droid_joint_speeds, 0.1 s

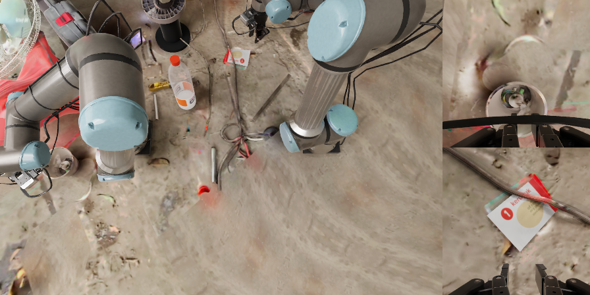R joints 105 -76 112 -126 -90 70, 462 -142 90, 0 0 -100, 81 59 0, 37. L joints 189 -112 144 -128 -99 56, -139 691 118, 14 14 -98, -69 73 1, 22. Camera -304 29 991, 26 -1 -97, -1 -100 1

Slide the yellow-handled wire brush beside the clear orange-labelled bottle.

[0.00, 0.00, 0.00, 0.00, 0.00, 0.00, 0.58, 0.00, 0.00, 0.00, 0.00, 0.00, 0.00, 0.75]
